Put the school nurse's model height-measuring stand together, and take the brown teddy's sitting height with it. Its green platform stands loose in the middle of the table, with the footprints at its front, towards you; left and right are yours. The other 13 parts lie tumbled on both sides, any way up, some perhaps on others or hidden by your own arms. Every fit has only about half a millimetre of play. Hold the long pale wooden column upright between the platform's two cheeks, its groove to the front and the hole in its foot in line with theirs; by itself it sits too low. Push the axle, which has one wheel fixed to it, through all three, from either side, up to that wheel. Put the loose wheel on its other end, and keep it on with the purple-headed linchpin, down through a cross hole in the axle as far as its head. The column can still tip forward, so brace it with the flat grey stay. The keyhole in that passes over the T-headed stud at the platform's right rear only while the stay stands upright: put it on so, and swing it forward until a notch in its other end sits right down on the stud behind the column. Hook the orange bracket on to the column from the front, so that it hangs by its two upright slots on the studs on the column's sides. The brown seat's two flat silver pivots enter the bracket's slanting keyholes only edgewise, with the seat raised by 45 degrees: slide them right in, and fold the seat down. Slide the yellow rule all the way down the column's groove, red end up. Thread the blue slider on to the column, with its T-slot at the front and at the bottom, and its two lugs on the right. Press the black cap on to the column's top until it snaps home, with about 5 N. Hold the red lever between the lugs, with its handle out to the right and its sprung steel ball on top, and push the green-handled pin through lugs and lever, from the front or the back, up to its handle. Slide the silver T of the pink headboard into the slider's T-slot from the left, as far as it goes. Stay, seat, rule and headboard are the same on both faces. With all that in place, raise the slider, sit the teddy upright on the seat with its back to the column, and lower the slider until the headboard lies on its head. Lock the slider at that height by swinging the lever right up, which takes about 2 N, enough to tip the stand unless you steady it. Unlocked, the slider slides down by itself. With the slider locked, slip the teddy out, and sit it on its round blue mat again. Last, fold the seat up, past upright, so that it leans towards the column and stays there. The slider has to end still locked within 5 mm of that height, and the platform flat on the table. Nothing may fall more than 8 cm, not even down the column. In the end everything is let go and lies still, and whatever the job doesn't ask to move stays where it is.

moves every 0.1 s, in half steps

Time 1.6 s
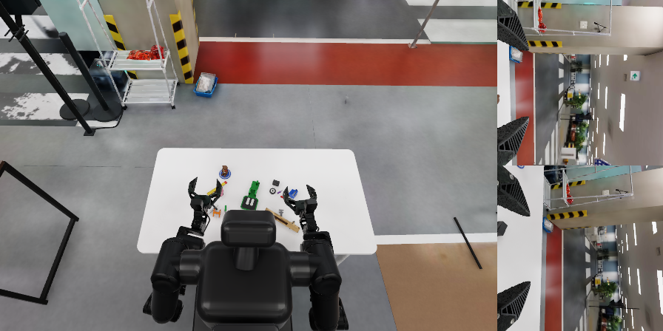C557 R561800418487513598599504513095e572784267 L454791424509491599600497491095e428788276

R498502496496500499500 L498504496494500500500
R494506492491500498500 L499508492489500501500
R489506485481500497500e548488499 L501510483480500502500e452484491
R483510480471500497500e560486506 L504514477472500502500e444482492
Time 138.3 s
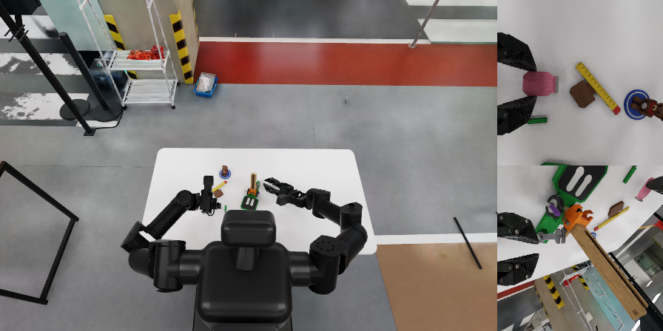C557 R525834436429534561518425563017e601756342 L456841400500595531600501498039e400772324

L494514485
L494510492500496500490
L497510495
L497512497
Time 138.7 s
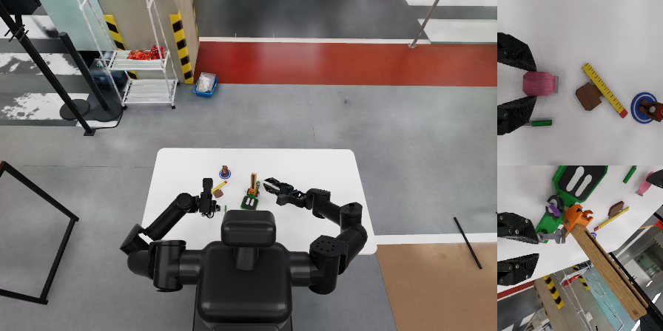C557 R525834436429534561518425563017e601756342 L455843399500595531600500499039e399772323

L500514500e495494503
L498512499e493492505
L493506502
L495502503
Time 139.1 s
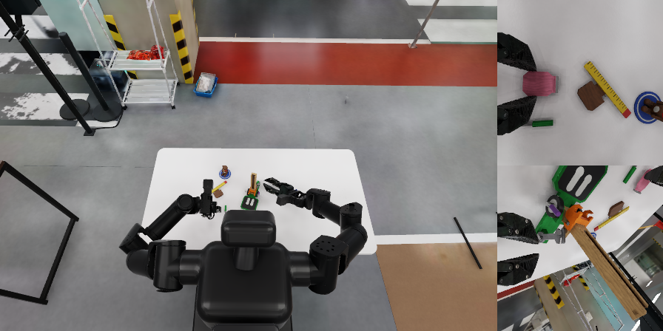C557 R525834436429534561518425563017e601756342 L456845398501595531600500499039e399771323

L495500503
L496500502
L496500502
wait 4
L499502504500498500490
L498506506501496498490
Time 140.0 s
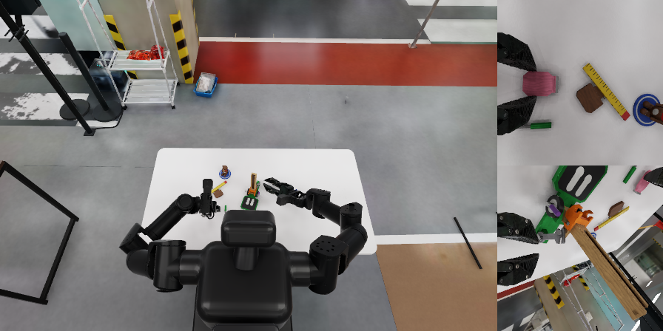C557 R525834436429534561518425563017e601756342 L455845399500595531600500500039e399771323

L500508503501494498490
L501512498
L503510497
L503506497
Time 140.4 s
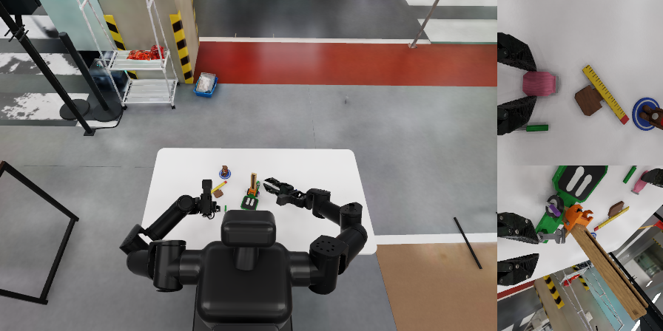C557 R525834436429534561518425563017e601756342 L455847399499595532600500503039e399772322

L504504495
L503502497
L503502497
L504502498
L504502498
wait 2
L501500498498498499514
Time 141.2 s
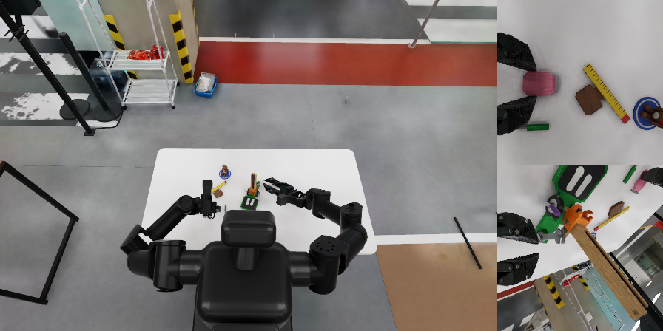C557 R525834436429534561518425563017e601756342 L455847399500595532600500503039e399772322

L501500498498498499513
L498500499500500500511
L499500502500500500505
hold
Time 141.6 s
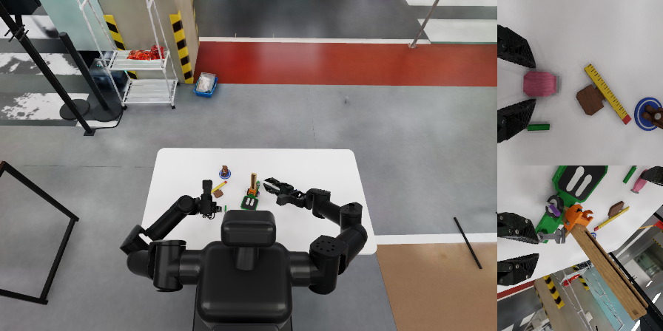C557 R525834436429534561518425563017e601756342 L455847399500595531600499503051e399772322

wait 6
L497486497
L495474493
L500466497501494498500
L505468497500490497500
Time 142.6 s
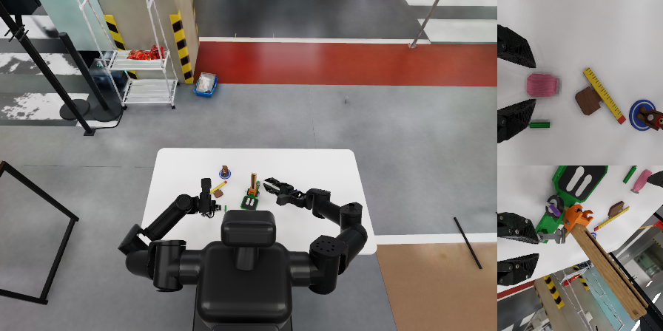C557 R525834436429534561518425563017e601756342 L455842398499595531600499506051e399772322

L509478508498480493500
L509490518495470491500
L506496521493466489500e511504512
L506496524493464489500e510502513
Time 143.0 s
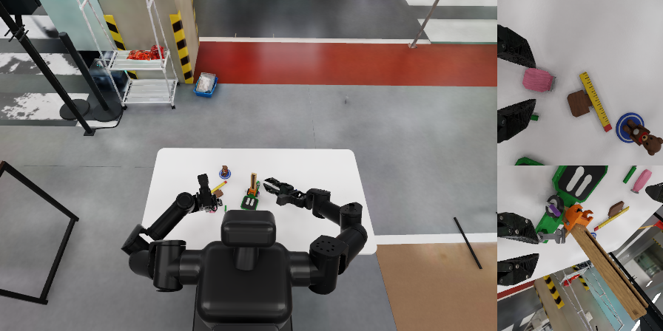C557 R525834436429534561518425563017e601756342 L456840402500596527596492527051e401773323

L504494527495464491477
L508494525495464491477
L506494524495464491482
L509496523495464488493e514502514
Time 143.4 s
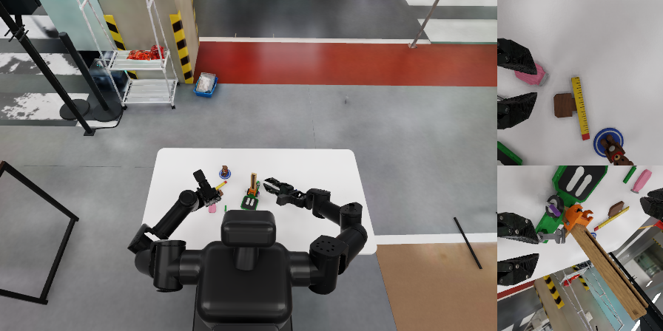C557 R525834436429534561518425563017e601756342 L458838407500597524585487552029e406776325

L508494525495464488500e510496519
L504490529495464491500
L508492528495464491500
L509494526493464489500
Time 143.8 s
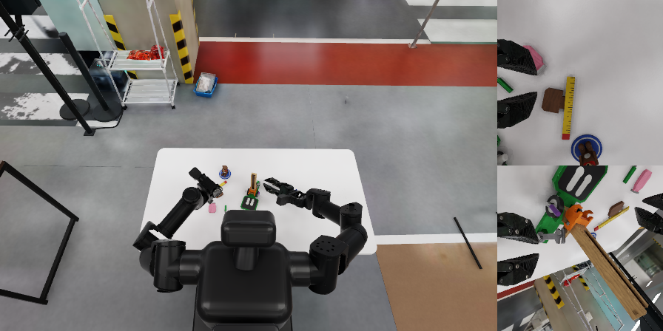C557 R525834436429534561518425563017e601756342 L459837412502598520569484570028e410776328

L507494526495464491500e515496523
L505492528495464491500e509490526
L505492525495466491500
L509494523493464489500
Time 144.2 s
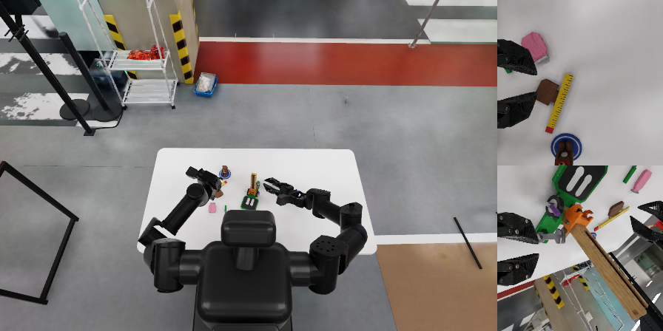C557 R525834436429534561518425563017e601756342 L461835418505599517544483588028e414776333

L508494525495464491500
L508492528495466491500
L511494525495466491500
L508494525495464491500
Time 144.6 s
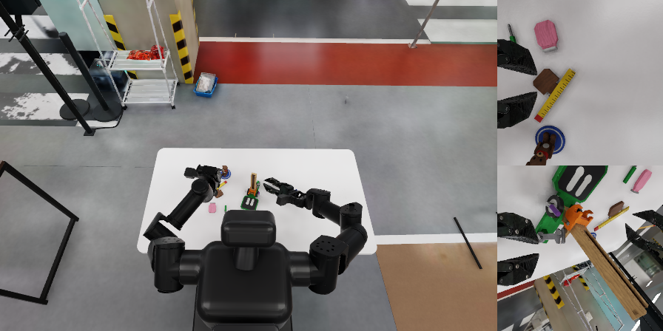C557 R525834436429534561518425563017e601756342 L462834423508599515518484597028e419775338

L509494523493464489500
L509494523493464489500
L509492526495464491500
L511494525495464491500e518480531
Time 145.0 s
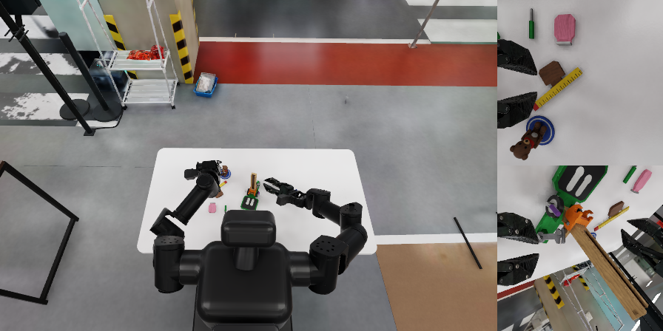C557 R525834436429534561518425563017e601756342 L465833428513598513491488599028e425773343

L508492528495464491500e517476533
L502492528496466492500
L508492528495464491500
L508494525493464489500
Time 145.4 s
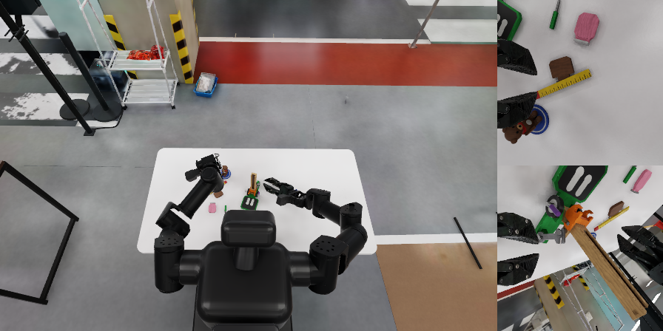C557 R525834436429534561518425563017e601756342 L466832433516598513465494593028e430770349

L507490529495464491500e524474531
L505492528495462491500e520470532
L504494527496468492500
L508502522495470491500
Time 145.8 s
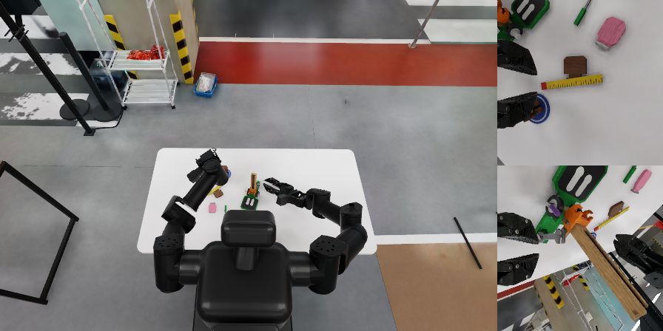C557 R525834436429534561518425563017e601756342 L468831438520597514443500582028e436765354

L504516514497480495500
L505522509498492499500
L503524503498496499500e498490509
L503520503e491488508
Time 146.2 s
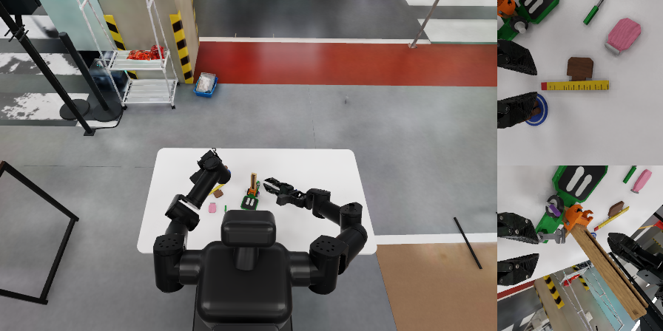C557 R525834436429534561518425563017e601756342 L470835440522597514437503578028e439764355

L492512506500498503500
L499514502
L503516500
L501516498
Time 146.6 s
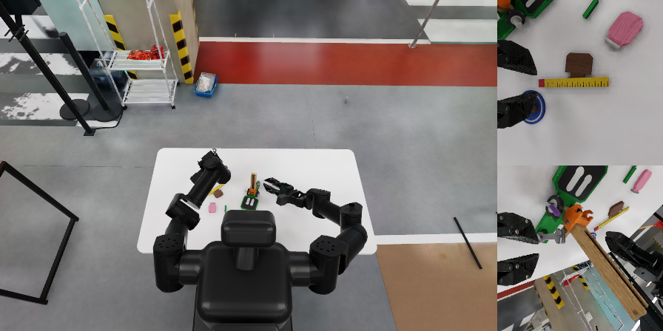C557 R525834436429534561518425563017e601756342 L470837441521597514437502577028e440763356

L500514497
L498508499
Le492494504
Le492496504
